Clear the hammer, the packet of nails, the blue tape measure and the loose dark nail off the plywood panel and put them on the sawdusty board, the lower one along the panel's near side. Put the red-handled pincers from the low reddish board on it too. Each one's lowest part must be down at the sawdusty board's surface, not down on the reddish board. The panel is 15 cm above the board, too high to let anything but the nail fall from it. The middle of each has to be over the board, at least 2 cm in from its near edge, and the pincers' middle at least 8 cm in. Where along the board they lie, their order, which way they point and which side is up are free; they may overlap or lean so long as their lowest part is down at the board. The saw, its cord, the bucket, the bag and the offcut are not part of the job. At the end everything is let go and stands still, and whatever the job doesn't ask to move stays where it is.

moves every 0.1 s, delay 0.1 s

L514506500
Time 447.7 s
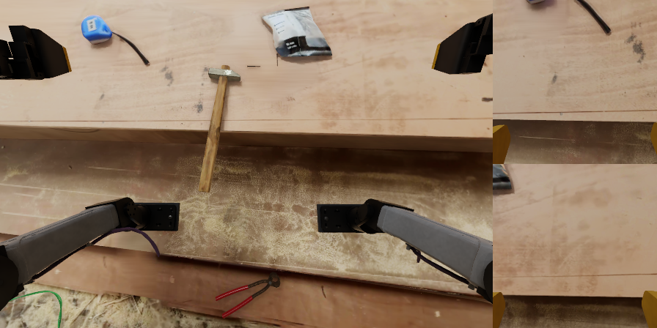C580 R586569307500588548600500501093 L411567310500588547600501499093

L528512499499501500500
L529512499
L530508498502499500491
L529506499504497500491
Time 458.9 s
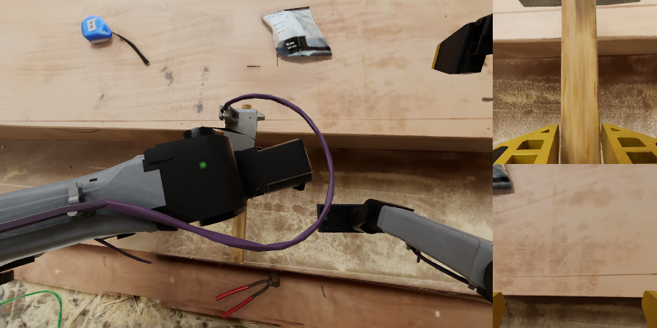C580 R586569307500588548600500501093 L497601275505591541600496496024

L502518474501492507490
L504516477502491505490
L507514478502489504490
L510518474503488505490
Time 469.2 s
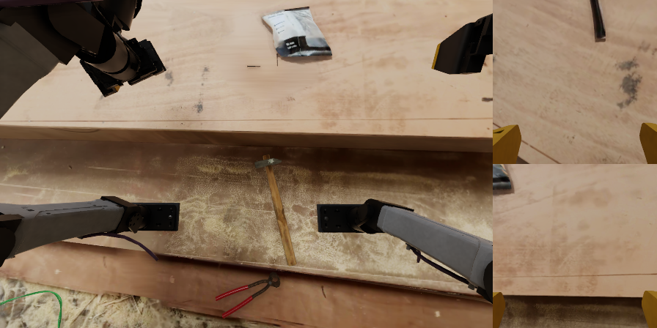C580 R586569307500588548600500501093 L433594324472588537588508547078

L483493540504505495500
L489492533505505495500
L491492533505506495507
L489492535505506496507
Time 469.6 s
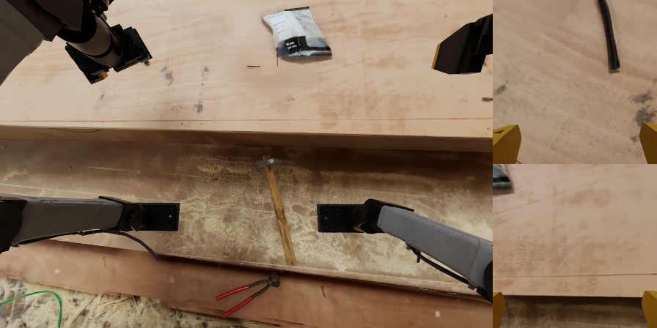C580 R586569307500588548600500501093 L424595331471589536587508549081

L483492542506505496500
L487494534506505496500
L488494534506506496500
L487492537506506496500
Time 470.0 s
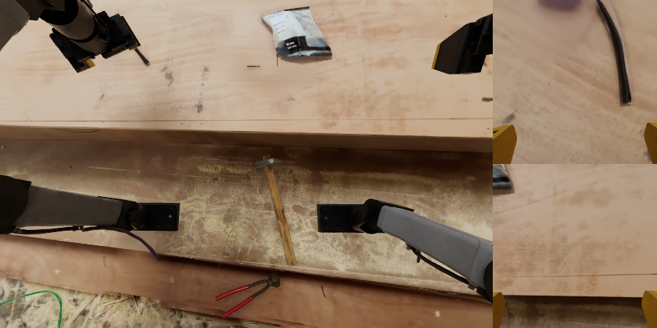C580 R586569307500588548600500501093 L416595338471589535586509551084

L481492545507505496500
L486493537506505496500
L487494535506506497507
L488493536506506497507
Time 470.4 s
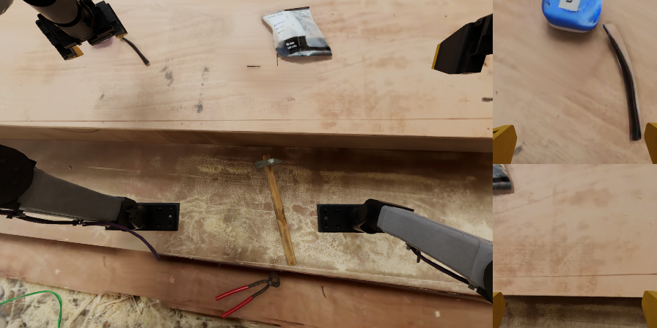C580 R586569307500588548600500501093 L408595345470589535585508553086

L485492538506505497500
L485494535506504497500
L489496529505505497500
L494495525505506497500
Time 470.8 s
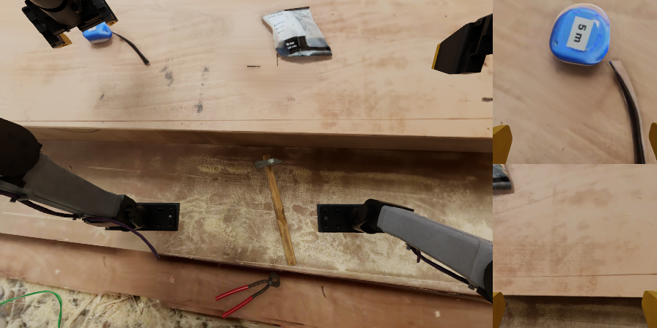C580 R586569307500588548600500501093 L401594353470588536584507554091

L496495523504506497500
L498495521504506497500
L499496519504506497500
L501498516503506497500
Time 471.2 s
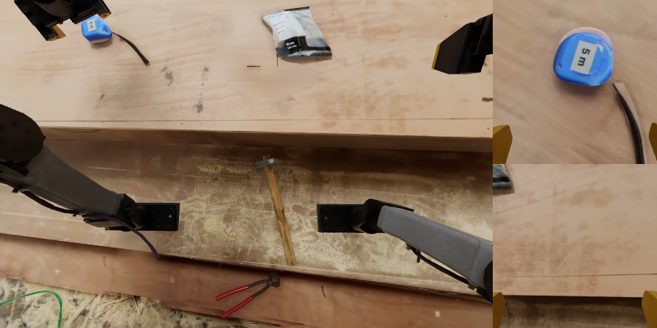C580 R586569307500588548600500501093 L397594357469587538584506554091

L501498516503505497500
L500497517503505497500
L501497516503505497500
L502498513502505497500
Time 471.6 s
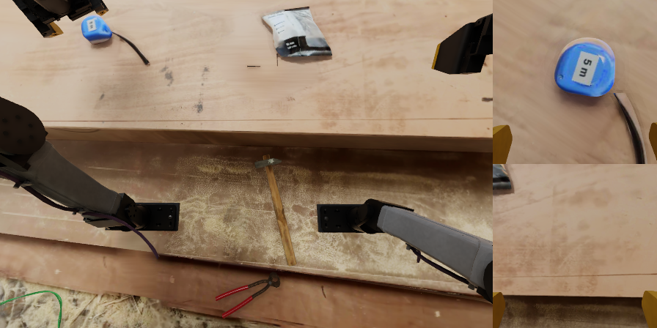C580 R586569307500588548600500501093 L395594360469587538584506554091

L505498510502506496500
L507498509502506496500
L507498509502506497500
L507498510503505497500
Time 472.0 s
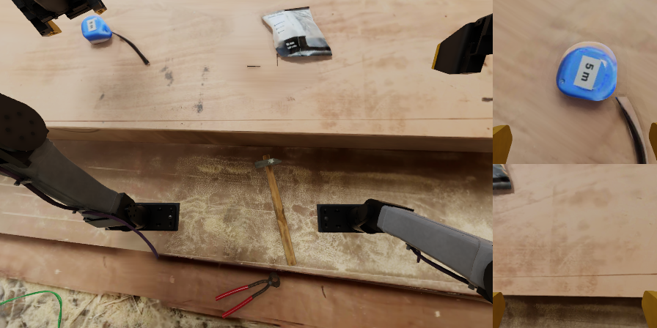C580 R586569307500588548600500501093 L395594360470588537584506554091

L506497510503505497500
L507497510503505497500
L507497510503505497500
L507497511503505497500
L506497511503505497500
L507498511503505497500
L507498510503505497500
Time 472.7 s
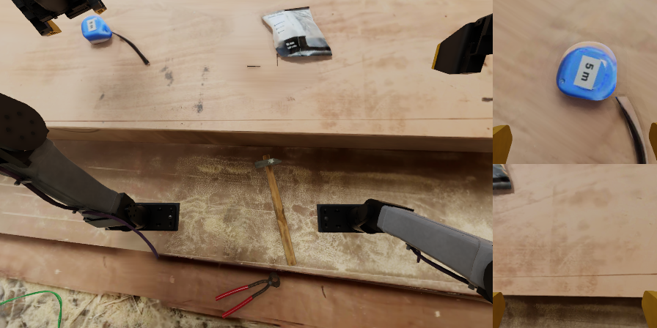C580 R586569307500588548600500501093 L395594360470588537584506554091

L507499510503505497500
L507499510503505497500
L507498510503505497500
L507499510503505497500
L507499510503505497500
L507499510503505497500
L507499510503505497500
L507499510503505497500
L506498509503505497500
L504498509503504498500
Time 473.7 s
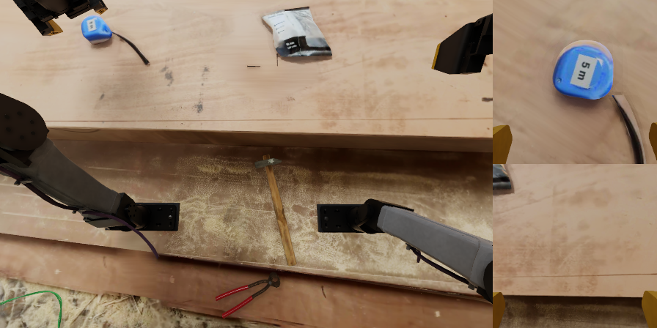C580 R586569307500588548600500501093 L396594360472588538585505552091

L502497508503502499500
L500496508503501500500
L499495508503501500500
L500496507503501500500
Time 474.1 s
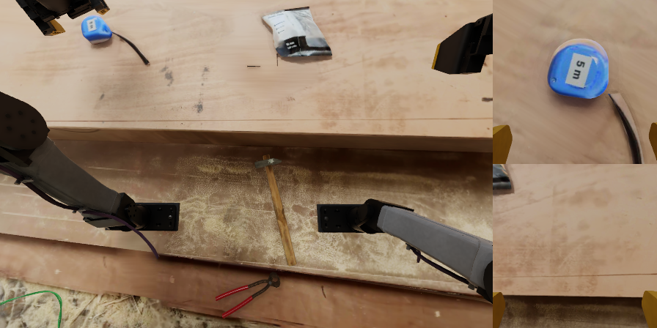C580 R586569307500588548600500501093 L396594361473588538586504551091

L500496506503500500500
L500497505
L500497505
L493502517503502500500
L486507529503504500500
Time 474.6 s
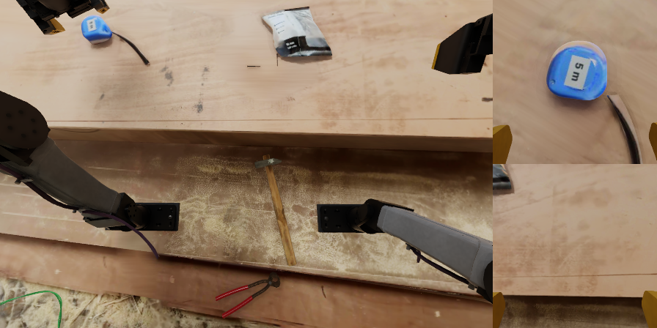C580 R586569307500588548600500501093 L396594361473588539586504551091

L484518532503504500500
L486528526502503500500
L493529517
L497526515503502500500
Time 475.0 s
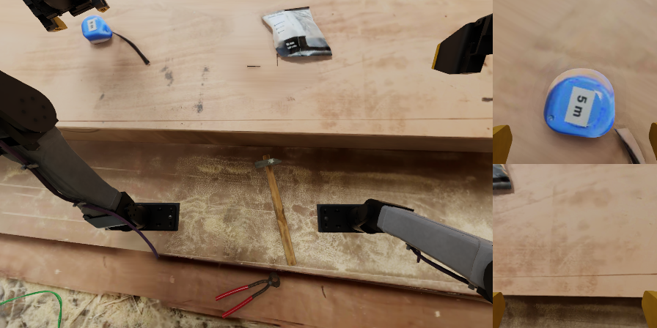C580 R586569307500588548600500501093 L391600369474588539587504549091

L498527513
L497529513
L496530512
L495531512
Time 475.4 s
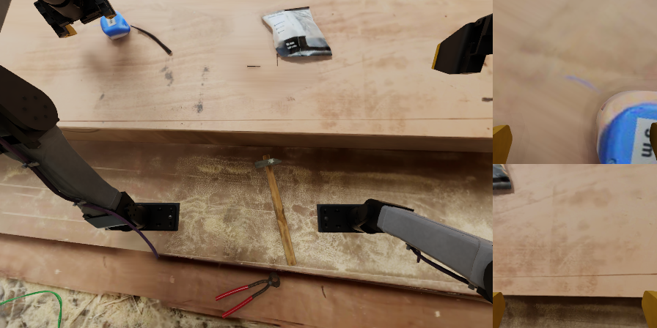C580 R586569307500588548600500501093 L391606372475587543588502548091

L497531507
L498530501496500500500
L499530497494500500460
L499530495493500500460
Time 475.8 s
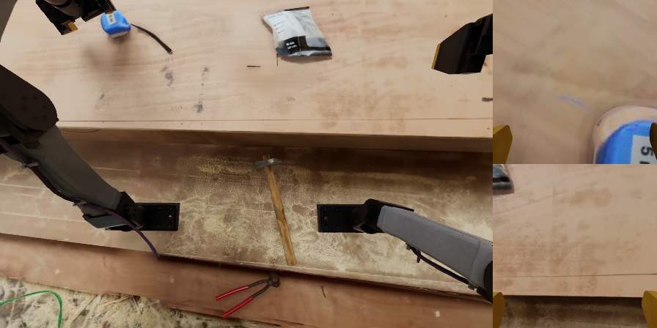C580 R586569307500588548600500501093 L391606375475585547588499548082

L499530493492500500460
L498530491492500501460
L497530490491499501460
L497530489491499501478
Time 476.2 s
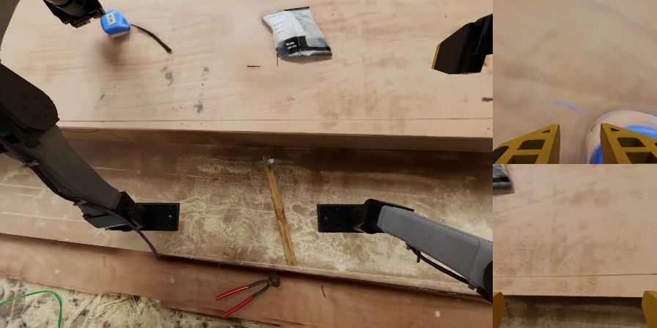C580 R586569307500588548600500501093 L391607376476584549588498547013

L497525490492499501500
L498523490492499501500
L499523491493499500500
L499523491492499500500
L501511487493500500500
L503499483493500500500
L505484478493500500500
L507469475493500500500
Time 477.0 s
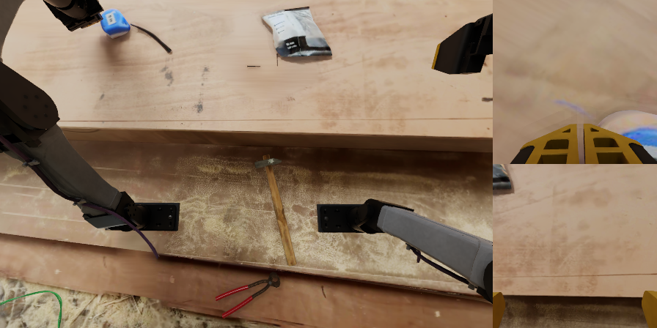C580 R586569307500588548600500501093 L391608375476586545588499547000

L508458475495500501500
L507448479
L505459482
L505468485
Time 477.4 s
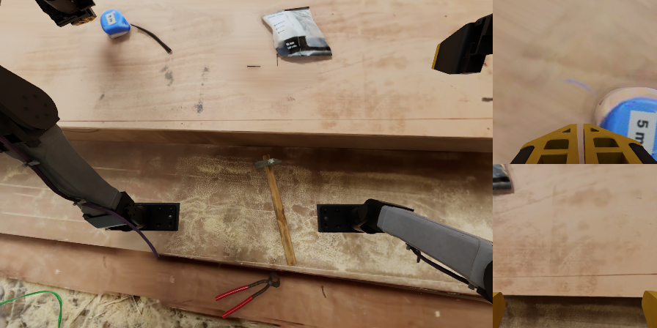C580 R586569307500588548600500501093 L391602371477588541588501547000

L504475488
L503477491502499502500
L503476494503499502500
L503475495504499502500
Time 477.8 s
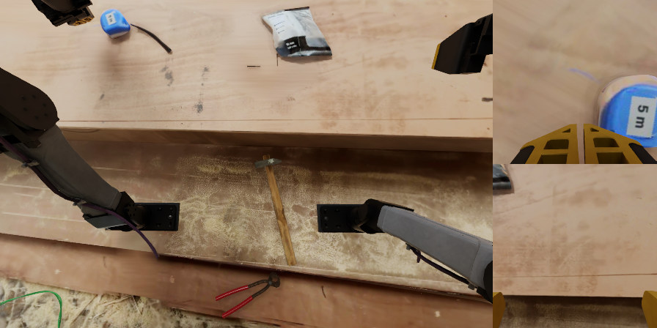C580 R586569307500588548600500501093 L392601369477590538588502547000

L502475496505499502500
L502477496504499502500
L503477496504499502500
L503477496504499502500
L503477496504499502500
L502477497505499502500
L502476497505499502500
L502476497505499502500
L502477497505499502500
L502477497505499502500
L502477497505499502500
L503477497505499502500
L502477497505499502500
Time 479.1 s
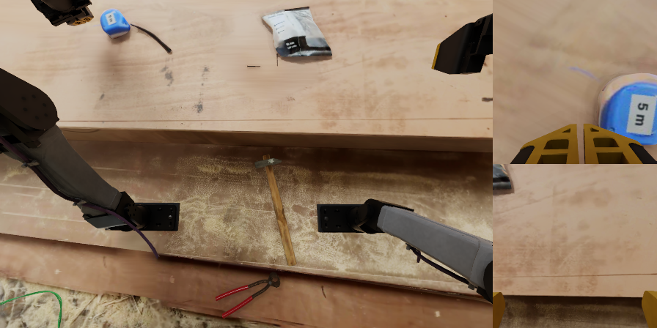C580 R586569307500588548600500501093 L392601368477590538588502547000

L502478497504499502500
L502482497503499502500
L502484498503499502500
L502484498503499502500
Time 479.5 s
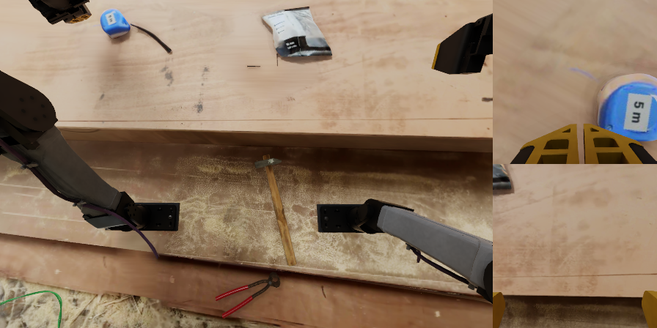C580 R586569307500588548600500501093 L392599368477589539588502547000

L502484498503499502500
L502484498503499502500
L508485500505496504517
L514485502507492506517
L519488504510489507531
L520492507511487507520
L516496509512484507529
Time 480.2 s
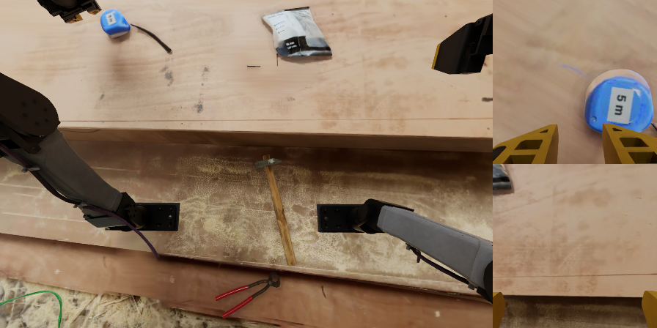C580 R586569307500588548600500501093 L397597368471587541586504551030

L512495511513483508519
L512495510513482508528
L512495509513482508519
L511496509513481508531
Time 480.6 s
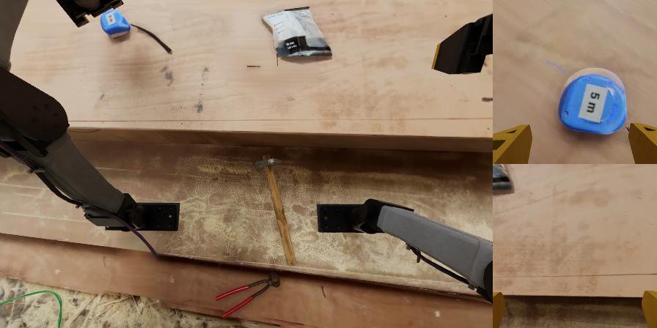C580 R586569307500588548600500501093 L404596371459580544578506562072

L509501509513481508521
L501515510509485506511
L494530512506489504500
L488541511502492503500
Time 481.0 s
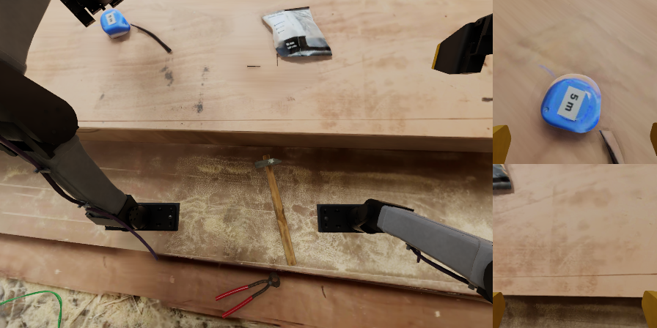C580 R586569307500588548600500501093 L408594372451573548571502570092

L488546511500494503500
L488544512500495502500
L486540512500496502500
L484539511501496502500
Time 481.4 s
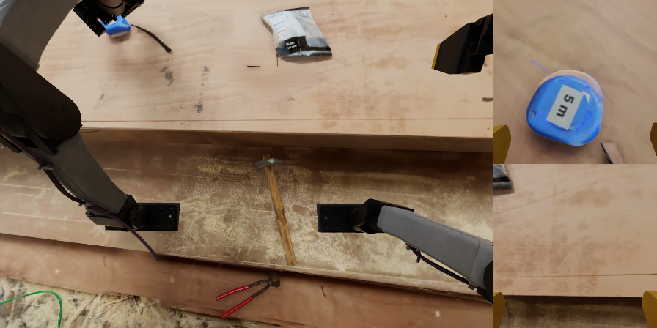C580 R586569307500588548600500501093 L407603375449572547570502572092

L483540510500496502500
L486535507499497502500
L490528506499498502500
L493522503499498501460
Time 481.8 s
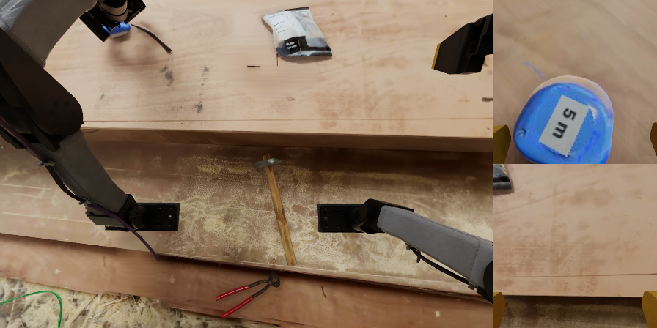C580 R586569307500588548600500501093 L404608377448571547568501573092

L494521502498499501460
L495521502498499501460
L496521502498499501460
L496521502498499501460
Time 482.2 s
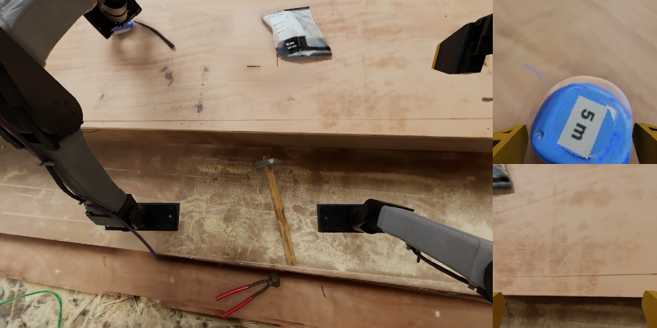C580 R586569307500588548600500501093 L404608377448571547568501573068

L495521502498499501460
L499509498
L502498493
L506484488
L508470483498498501490
L510459480
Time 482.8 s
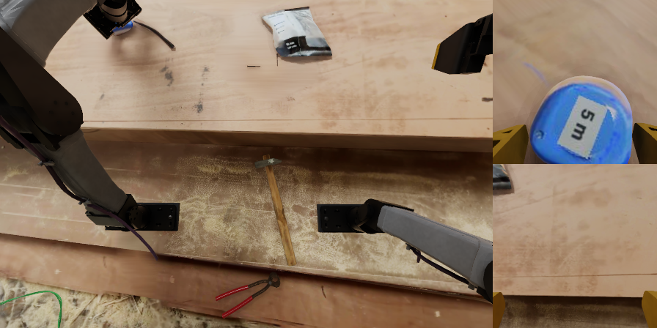C580 R586569307500588548600500501093 L404608376448572546568502573068

L512449480
L507452486504498501490
L501460491506497501490
L497471494506497502490
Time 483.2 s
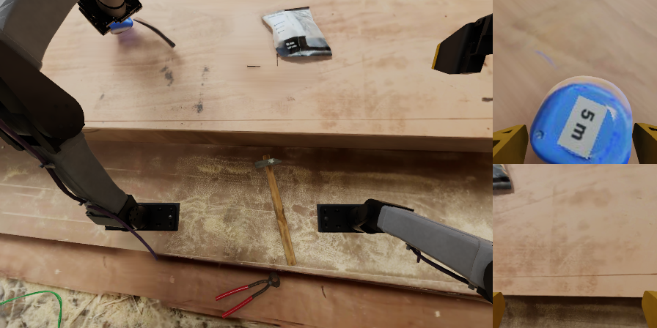C580 R586569307500588548600500501093 L408600371449574543569506572068

L496479496505497502490
L496480498505497502490
L496480498505497502490
L496479499506497502490
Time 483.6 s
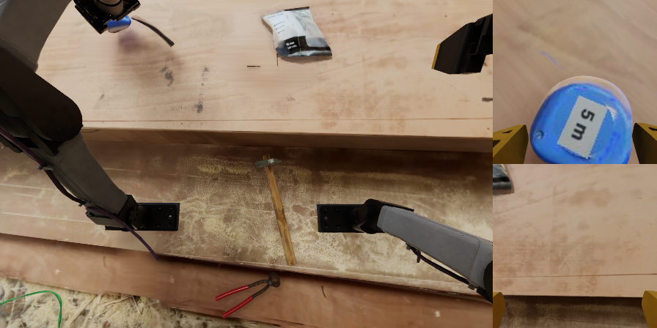C580 R586569307500588548600500501093 L408600371449575542569506572068

L497479500506497502490
L497479500507497502490
L497479500507497502490
L497479500507497502490
L497479500507497502490
L497479500507497502490
L497480501506497502490
L497484501505498502490
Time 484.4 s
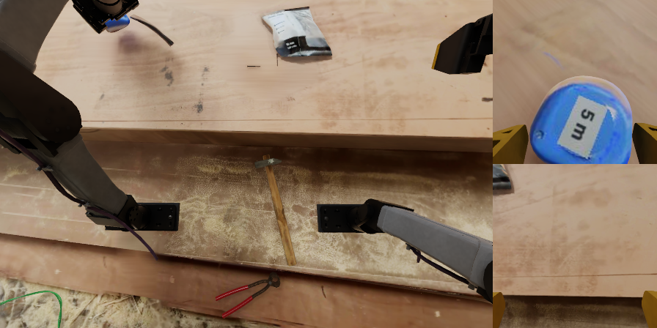C580 R586569307500588548600500501093 L408597370448573543568505573068

L499490502503499501490
L500495503
L500496503
L500496503
L500496503
L500496503
L500496503
L500495503
L500496503
L500496503
L500496502
L500496502
L491498490
L482500478
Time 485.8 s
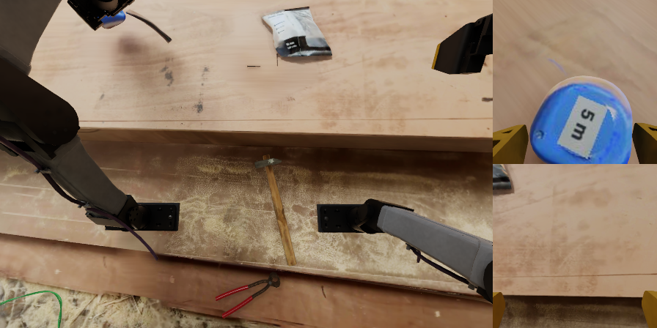C580 R586569307500588548600500501093 L407595370447572544567504574068

L479501474
L475502474
L472504477
L471511473
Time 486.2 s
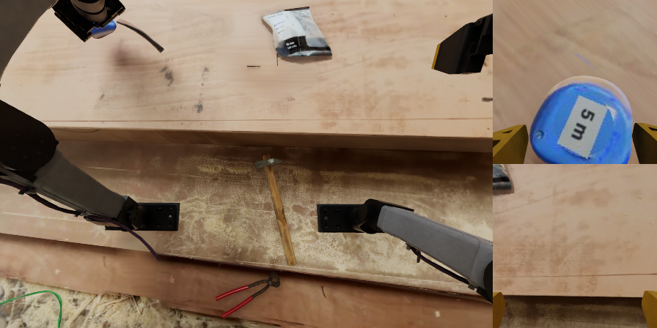C580 R586569307500588548600500501093 L401594358445571544565504576068

L479511481
L481509483501504499490
L481509482502504499490
L477512474501504498490
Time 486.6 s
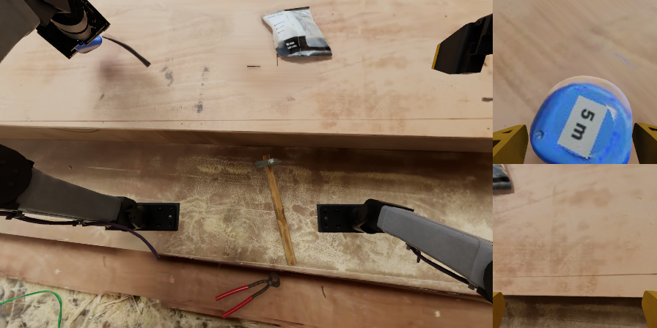C580 R586569307500588548600500501093 L394595350444571543564504576068

L480510481500504499490
L480508482501504499490
L481510482501506499490
L479514475500506498490
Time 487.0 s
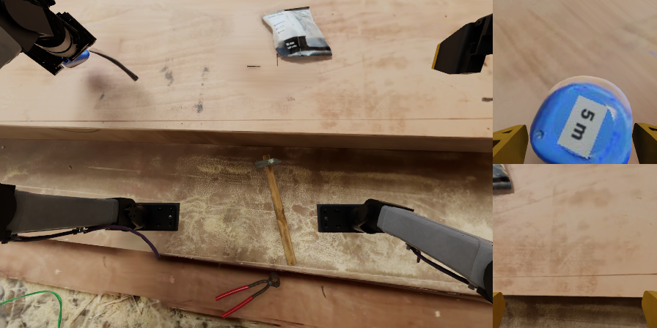C580 R586569307500588548600500501093 L386596339444571543564504577068

L482512482500505498490
L482510484501505499490
L482511483501506498490
L478514475500506498490
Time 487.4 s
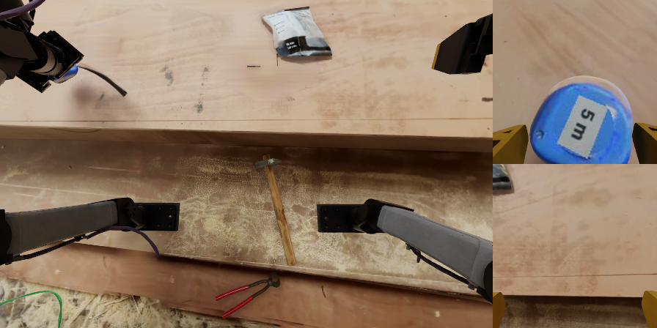C580 R586569307500588548600500501093 L379598330444571542563504577068

L482511482500506498490
L484510484501507499490
L484511484502508499490
L480513478501508498490
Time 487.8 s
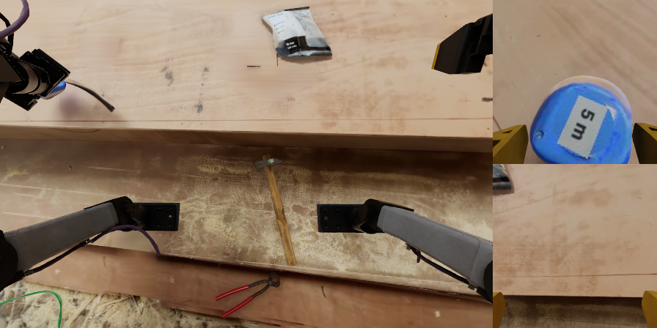C580 R586569307500588548600500501093 L373598321444572541562504578068

L483511484501507499490
L484509487502508499490
L483510486502509499490
L479512479502508498490
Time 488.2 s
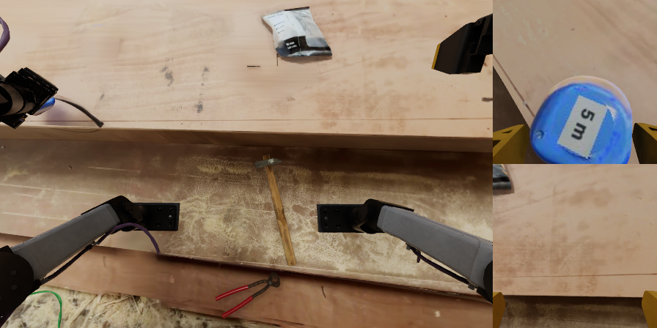C580 R586569307500588548600500501093 L365600310444572541562504578068

L483510485502507499490
L485509487502509500490
L484509487503510499490
L479510481503510499490
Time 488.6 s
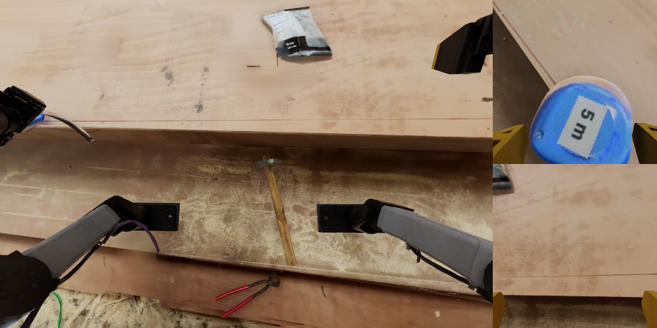C580 R586569307500588548600500501093 L359602301444573539561504579068

L482508487503509500490
L484509489503511500490
L484510489504512500490
L479511482505511500490
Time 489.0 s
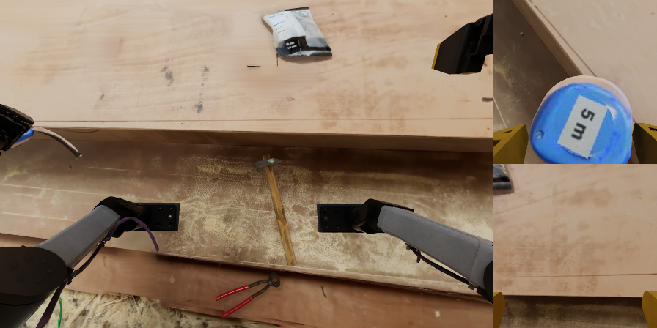C580 R586569307500588548600500501093 L351604290444574538560504580068

L483510488504510501490
L486518494504512501490
L487527497505512501490
L484536493505512500490
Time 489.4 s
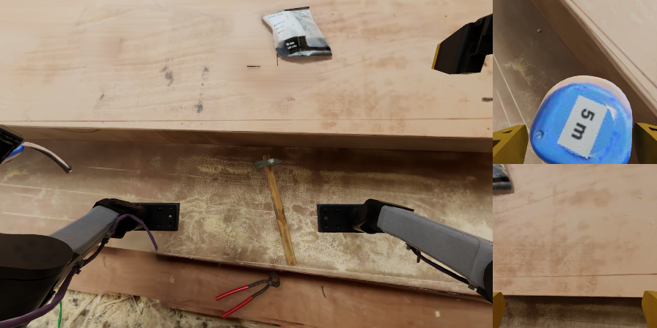C580 R586569307500588548600500501093 L345607282444573538560504580068

L487531496504510500490
L490533504504511501490
L492536510506511502490
L493545510506510502490
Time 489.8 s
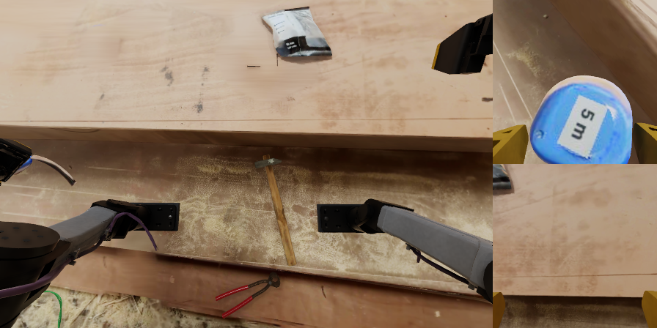C580 R586569307500588548600500501093 L342616277445574538561504579068

L495539508505509501490
L494536508505508502490
L491533510507508504490
L492535509507508504490
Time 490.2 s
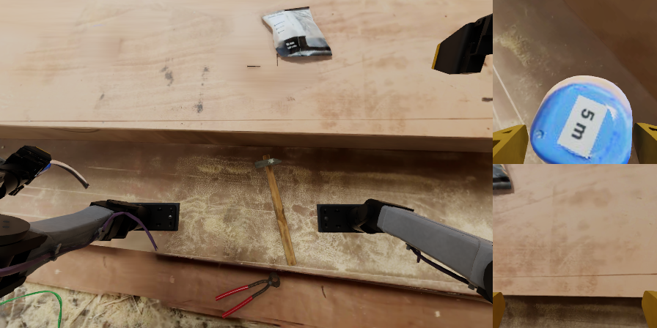C580 R586569307500588548600500501093 L341629276446575538562504579068

L498537508506508502490
L498530510506508503490
L497524511506508504490
L498517511506507504490
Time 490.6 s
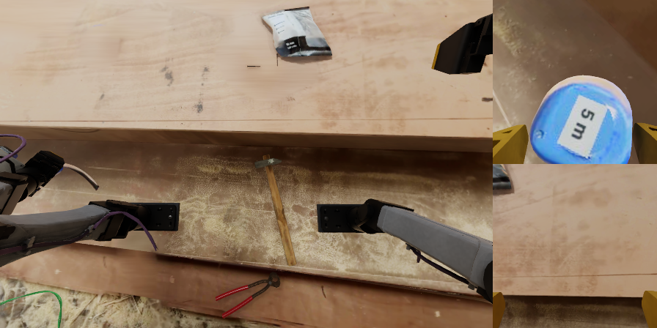C580 R586569307500588548600500501093 L341638275447576538562504578068

L501516510506507503490
L503516509506507502490
L504518509505507501490
L506518508505507499490
